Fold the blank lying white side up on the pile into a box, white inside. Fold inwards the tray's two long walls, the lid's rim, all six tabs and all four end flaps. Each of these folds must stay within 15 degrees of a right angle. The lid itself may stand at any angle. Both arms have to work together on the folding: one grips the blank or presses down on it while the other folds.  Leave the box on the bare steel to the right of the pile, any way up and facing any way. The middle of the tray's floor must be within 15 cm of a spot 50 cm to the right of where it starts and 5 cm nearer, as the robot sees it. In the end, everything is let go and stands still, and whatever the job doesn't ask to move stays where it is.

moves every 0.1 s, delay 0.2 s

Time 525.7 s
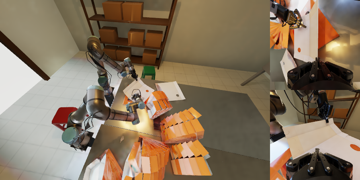C552 R502747417479557579596500526000 L509733471538587468433550555002

L511483491508500509498
L512484490508500509498
L512485490508500509498
L514485489508500509498
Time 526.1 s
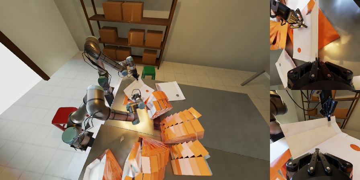C552 R502747417479557579596500526000 L511729469532591473430541558002

L514485488508500510498
L513486489508500509498
L514488488508500509498
L515489488508500509498
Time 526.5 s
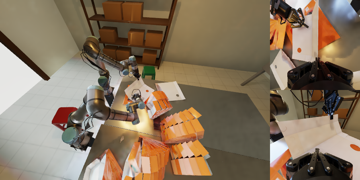C552 R502747417479557579596500526000 L515726466523595480427530561002

L516489487508500510498
L517490487509500510498
L516492488508500509498
L516493487508500509498
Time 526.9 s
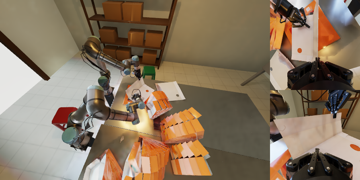C552 R502747417479557579596500526000 L518723463516598487425521562002

L517494487508500509498
L518495486508500510498
L519496485509500510498
L517497487508500509498
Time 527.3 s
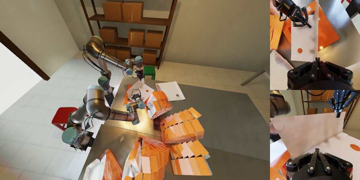C552 R502747417479557579596500526000 L522721460508599493423510564002

L513498490506500507526
L509498494504500504526
L505499496502500502526
L503499498501500501526
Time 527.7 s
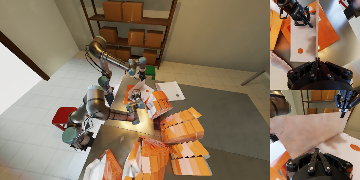C552 R502747417479557579596500526000 L526721457501600499423501564002

L501500499501500501517
hold
hold
hold
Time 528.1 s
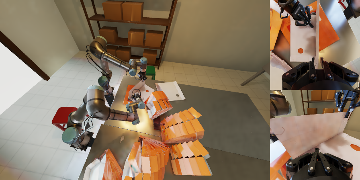C552 R502747417479557579596500526000 L526720457500600500423500564028

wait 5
L504497497
L507493494
L510491492
L512493489
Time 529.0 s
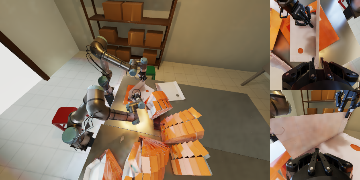C552 R502747417479557579596500526000 L527720456500600501423499564028

L513496488
L514500488
L513501489
L512504490
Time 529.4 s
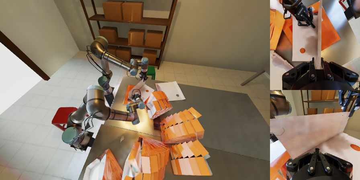C552 R502747417479557579596500526000 L530718454500600501423499564028

L510506491
L509507492
L508507493
L508507494
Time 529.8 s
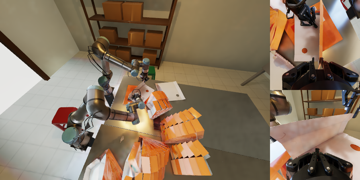C552 R502747417479557579596500526000 L532720452500600501423499564028

L507506494
L506505495
L505506496
L504506497
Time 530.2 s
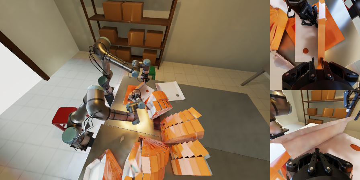C552 R502747417479557579596500526000 L534721450500600501423499564028

L503506497
L502506498
L502505498
L501505498
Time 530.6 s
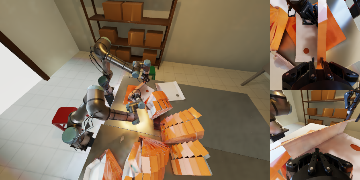C552 R502747417479557579596500526000 L535722450500600501423499564028

L501505498
L501505498
L501505499
L501505499
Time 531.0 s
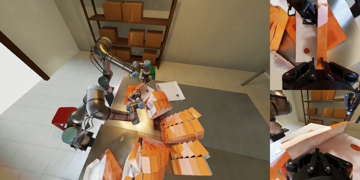C552 R502747417479557579596500526000 L535723449500600501423499564028

L500505499
L500505499
L500505499
L500505499
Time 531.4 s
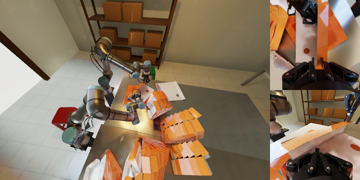C552 R502747417479557579596500526000 L536724449500600501423499564028

L501505498
L501504498
L500503499
L500502499
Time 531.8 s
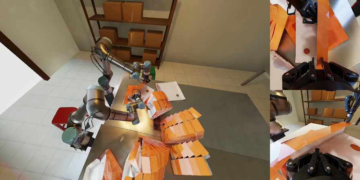C552 R502747417479557579596500526000 L536725449500600501423499564028

hold
hold
hold
hold
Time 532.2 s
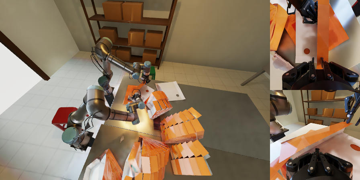C552 R502747417479557579596500526000 L536726449500600501423499564028

hold
hold
R498500494 L497497498500500500540
R496499488 L494495496500500500540
R494498483 L489495492500500500540
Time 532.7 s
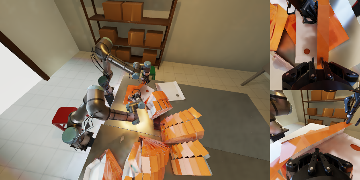C552 R502747417479557579596500526000 L536726448500600501423499564028

R493496479 L486495490500500499540
R492495478 L484497488500500499536
R492494477 L482498487500500499522
R492494477 L482499486500500500508
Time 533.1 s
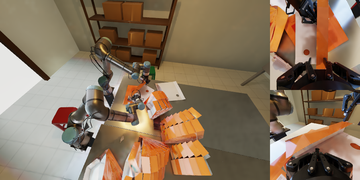C552 R501747413478557579596500526000 L533725447499600501423499564066

R492494477 L482499486500500500506
R492494477 L482499486
R492494477 L482499486
R492494477 L482499486
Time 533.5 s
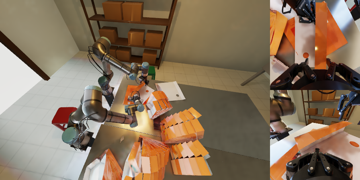C552 R499746408478557579596500526000 L529725443499600501423499564075

R493494477 L481500486
R493494476 L481500486
R492493476 L481500486
R492493476 L482500486500501499500
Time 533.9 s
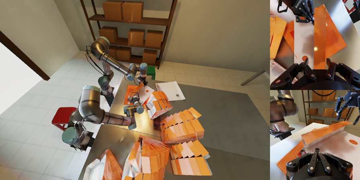C552 R497745403478557579596500526000 L525726440499600501423499564075

R492493477 L482499486
R492494477 L482499486
R492494477 L482499486
R492494477 L482502487
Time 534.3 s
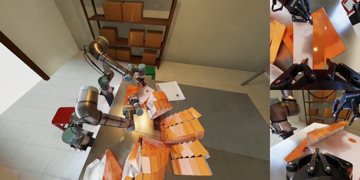C552 R495743397478557579596500526000 L520726436500600501423499564075

R492494477 L483504487
R492494477 L487509491
R492494477 L491514494
R492494477 L495518497
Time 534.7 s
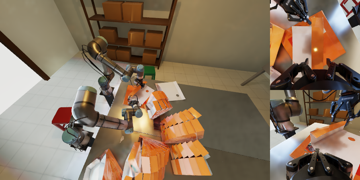C552 R494742391478557579596500526000 L515727433500600501424499565075

R492494477 L498520498
R494495482 L499517499
R494495483 L500511500
R495496484 L500506500
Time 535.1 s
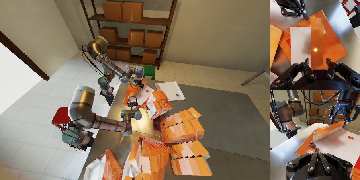C552 R492741386478557579596500526000 L514731432500600501424500565075

R495496485 L500503500
R495496485
R495496486
R495496487
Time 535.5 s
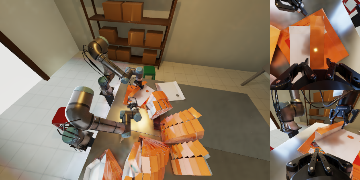C552 R491740383478557579596500526000 L514732432500600501424500565075

R496497488
R496497489
R496497490
R496497491
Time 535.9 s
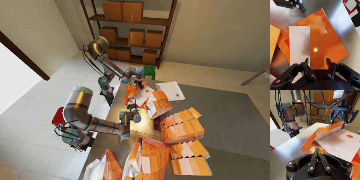C552 R490739380478557579596500526000 L514733432500600501424500565075

R497497491
R497497492
R497498492
R498498494
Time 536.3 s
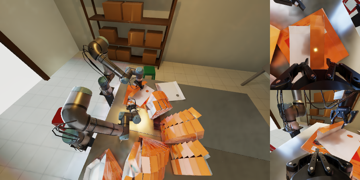C552 R489739378478557579596500526000 L514733432500600501424500565075

R498498494
R498498495
R498498495
R498498495
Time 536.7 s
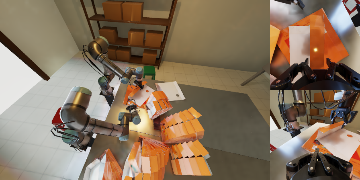C552 R489738376478557579596500526000 L514733432500600501424500565075

R498498495
R498498495
R498499495
R498499496
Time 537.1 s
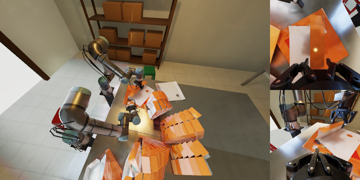C552 R488738375478557579596500526000 L514733432500600501424500565075

R498499496
R498498496
R498498495
R499498496
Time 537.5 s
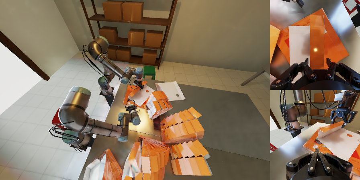C552 R488738374478557579596500526000 L514733432500600501424500565075

R499499497 L501500500499501500460
R499499498 L500500500499501500460
R499499498 L500500500500501500460
hold
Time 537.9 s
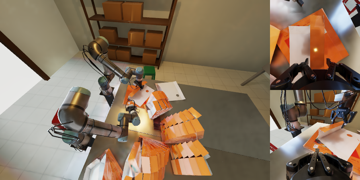C552 R488738374478557579596500526000 L514733432500600500424500565075

L500500501500500500460
L500500501500500500460
L500500501500500500460
L500500501500500500460
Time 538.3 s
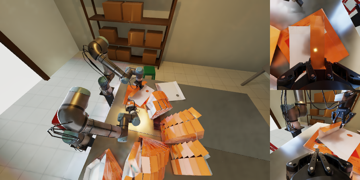C552 R487738373478557579596500526000 L514733432500600500424500565051

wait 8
L496497497500503500490
L492495495500506500490
L488494493500510500490
L484494491500512500490
L482496491500513500490
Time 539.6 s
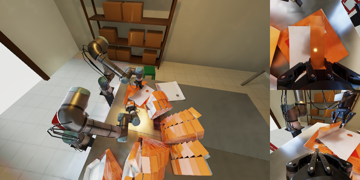C552 R487738373478557579596500526000 L513732432500600500426500567051

L481497490500514500490
L481498490500514501490
L481499490500515501490
L481499489500515501490
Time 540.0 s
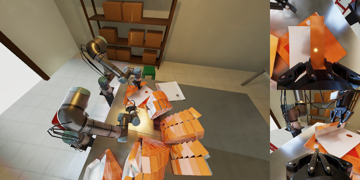C552 R487738373478557579597500526000 L509731429500600500434500575051

L480499489500515500490
L480499489500514500490
L480499489500514500490
L480499490500514500490
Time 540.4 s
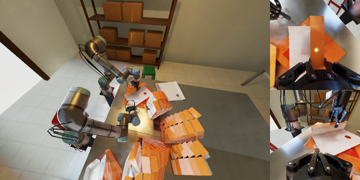C552 R487738373478557579596500526000 L505730427500600500442500582051

L480499490500514500490
L480499490500514500490
L480499490500515500490
L480499490500515500490
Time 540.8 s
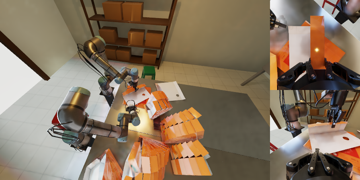C552 R487738373478557579597500526000 L500730424500600500454500589051

L480499490500515500490
L485500492500511500490
L486500492500510500490
L486500492500510500490
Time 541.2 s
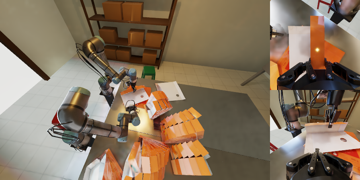C552 R487738373478557579597500526000 L496730422500600500465500594051

L488500493500509500490
R500504500 L490497495500507500490
R500507500 L493494497500504500490
R500510500 L496491498
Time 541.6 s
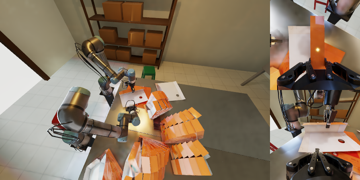C552 R487738373478557579597500526000 L493729420500600500472500596051

R500511500 L498490499
R499511500 L499490499
R499511500 L500490499
R499510500 L500491499
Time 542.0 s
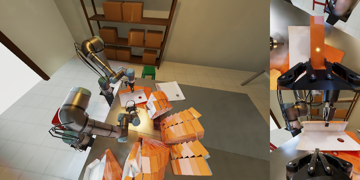C552 R488740373479557579597500526000 L492728420500600500473500596051

R499509500 L500492499
R499509500 L500492500
R499508500 L500493500
R499507500 L500493500
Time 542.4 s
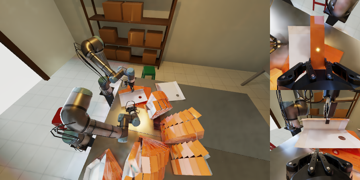C552 R488742373479557579597500526000 L492726420500600500473500596051

R499505500 L500494500
R499504500 L500495499
R499503500 L500495499
R499502500 L500495499
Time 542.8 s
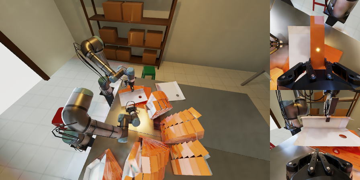C552 R488743373479557579597500526000 L492724420500600500474500596051

L500495500
L500495500
L500495500
L500495500
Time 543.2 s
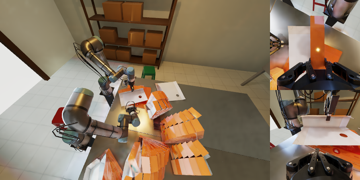C552 R487744373478557579597500526000 L492723420500600500473500596051

L500496499
L500496499
L500496499
L500496499
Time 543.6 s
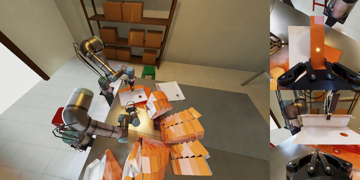C552 R487744373478557579597500526000 L492722420500600500474500596051

L500497499
L500498500
hold
hold
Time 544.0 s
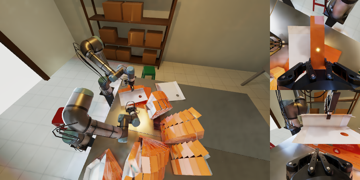C552 R487744373478557579597500526000 L492721420500600500473500596051

hold
R499497505
R497494510
R496491514
R496486513
R497483511
R497479508
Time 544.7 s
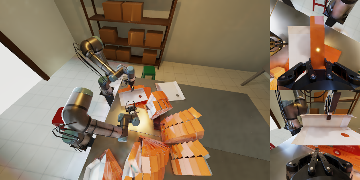C552 R487742375478557579596500526000 L492721420500600500474500596051

R498480506
R498479507
R499479509
R498479510
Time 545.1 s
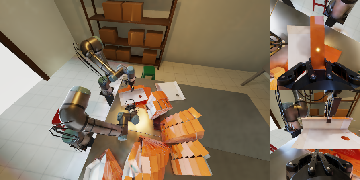C552 R486738377478557579596500526000 L492721420500600500474500596051

R499483509
R498485511
R497486514
R497488515
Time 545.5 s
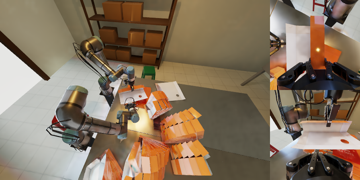C552 R485733380478557579596500526000 L492721420500600500474500596051

R496490518
R496492520
R496494519
R497496514
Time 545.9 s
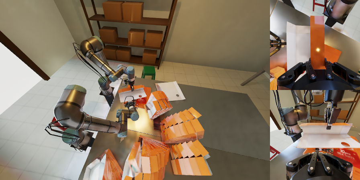C552 R485731383478557579596501526000 L492721420500600500474500596051

R498497509
R500496503
R501493498500500498500
R502491495501498491500
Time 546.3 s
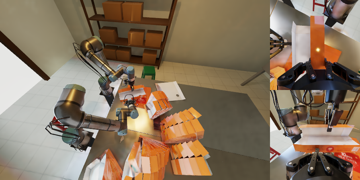C552 R484730386478557579596500526000 L492721420501600500474500596051

R503490492501497483500
R503490490501496477500
R504489490501495472500
R503488490501495470500
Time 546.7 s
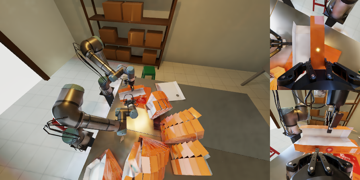C552 R484728385482559579596492528000 L492721420501600500474500596051

R502488490501495469500
R501488491501495469500 L500501500500493501490
R500488491501494469500 L500503500500485501490
R498488491501494469500 L500504500500478501490
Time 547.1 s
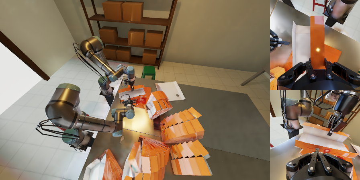C552 R485726383492561579591471531000 L492721420500600500473500596051

R497487492501494469500 L500505499500473500490
R496487492501494469500 L501505499500471500490
R495488493501495469500 L500506500500470500490
R496490495501496476500 L500505500500477500490
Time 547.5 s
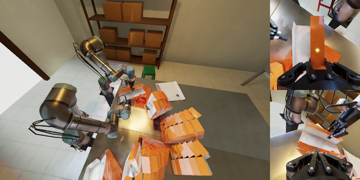C552 R484722381505560580577446535000 L492722420500600500456500590051

R495491495501496477500 L500504500501478500490
R495491496501496479500 L500504500501479500490
R495492496501497480500 L500504500501480500490
R495492496501497481500 L500504499500481500490
